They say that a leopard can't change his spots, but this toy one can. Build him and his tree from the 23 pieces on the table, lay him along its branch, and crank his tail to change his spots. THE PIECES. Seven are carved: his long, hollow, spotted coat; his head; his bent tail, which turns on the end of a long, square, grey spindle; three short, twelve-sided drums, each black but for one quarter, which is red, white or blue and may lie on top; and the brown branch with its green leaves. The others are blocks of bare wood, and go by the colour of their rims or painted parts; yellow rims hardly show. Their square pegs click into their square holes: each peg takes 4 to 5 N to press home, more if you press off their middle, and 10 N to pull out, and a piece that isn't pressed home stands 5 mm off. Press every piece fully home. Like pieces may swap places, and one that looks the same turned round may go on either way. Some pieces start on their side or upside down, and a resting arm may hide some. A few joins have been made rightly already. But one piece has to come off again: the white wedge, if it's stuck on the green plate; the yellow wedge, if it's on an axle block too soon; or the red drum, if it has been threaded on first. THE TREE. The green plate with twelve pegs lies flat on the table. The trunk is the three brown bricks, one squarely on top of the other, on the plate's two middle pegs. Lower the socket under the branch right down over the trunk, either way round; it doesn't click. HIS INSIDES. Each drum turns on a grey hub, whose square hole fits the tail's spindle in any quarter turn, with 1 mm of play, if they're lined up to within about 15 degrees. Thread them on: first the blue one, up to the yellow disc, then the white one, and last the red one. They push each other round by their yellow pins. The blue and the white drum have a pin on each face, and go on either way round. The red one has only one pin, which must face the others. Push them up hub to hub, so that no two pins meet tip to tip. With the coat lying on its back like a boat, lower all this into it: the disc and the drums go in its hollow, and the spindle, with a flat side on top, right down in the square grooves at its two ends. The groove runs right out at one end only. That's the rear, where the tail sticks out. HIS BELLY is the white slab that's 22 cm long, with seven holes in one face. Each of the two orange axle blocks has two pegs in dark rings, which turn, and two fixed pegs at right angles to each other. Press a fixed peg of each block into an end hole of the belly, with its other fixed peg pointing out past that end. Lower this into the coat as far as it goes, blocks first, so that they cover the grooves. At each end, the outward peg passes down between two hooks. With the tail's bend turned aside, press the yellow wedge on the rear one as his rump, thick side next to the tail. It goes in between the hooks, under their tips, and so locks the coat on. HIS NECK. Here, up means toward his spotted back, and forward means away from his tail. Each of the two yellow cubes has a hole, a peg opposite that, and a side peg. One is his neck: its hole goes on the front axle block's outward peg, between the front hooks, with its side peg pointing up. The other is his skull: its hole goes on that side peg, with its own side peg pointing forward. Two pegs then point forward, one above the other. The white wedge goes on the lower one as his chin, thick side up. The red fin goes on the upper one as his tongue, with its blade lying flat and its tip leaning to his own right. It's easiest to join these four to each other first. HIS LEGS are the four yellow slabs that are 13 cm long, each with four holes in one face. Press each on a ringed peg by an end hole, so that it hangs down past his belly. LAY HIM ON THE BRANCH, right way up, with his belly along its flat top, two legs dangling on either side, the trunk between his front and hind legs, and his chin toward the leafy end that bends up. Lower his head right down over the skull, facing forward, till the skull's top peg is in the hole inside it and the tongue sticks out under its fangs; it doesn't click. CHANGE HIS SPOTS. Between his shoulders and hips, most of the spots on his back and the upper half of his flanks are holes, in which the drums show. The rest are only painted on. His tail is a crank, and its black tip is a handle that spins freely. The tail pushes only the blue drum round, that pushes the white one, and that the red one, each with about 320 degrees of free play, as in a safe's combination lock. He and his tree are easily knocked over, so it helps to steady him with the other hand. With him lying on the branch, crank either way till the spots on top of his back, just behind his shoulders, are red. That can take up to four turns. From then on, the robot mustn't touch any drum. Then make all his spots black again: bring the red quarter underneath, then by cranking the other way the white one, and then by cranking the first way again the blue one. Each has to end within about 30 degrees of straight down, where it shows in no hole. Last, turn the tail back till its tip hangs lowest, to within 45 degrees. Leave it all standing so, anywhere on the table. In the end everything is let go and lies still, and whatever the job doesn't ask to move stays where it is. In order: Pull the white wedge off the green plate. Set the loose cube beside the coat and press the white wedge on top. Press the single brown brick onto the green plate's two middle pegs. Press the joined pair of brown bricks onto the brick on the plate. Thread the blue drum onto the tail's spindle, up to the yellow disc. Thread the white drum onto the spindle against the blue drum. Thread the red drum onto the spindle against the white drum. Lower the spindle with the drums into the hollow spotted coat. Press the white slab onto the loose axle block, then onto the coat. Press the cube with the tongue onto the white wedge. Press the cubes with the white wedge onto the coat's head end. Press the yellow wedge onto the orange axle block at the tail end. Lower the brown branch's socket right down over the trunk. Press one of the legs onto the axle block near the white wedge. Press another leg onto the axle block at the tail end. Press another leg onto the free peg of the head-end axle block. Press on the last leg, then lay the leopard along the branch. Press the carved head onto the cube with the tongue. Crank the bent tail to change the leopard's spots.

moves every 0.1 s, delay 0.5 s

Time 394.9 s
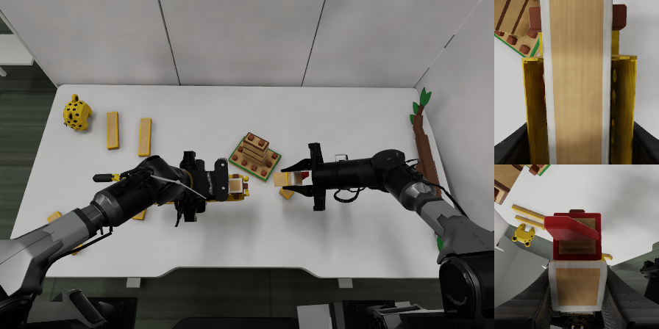C564 R522673324420557519505538408031 L477678320514595527504527404063

R499502495 L503488506503500496490
R499501496 L503488506503500496490
R499501497 L503488505504500497490
R499501497 L503488505504500497490
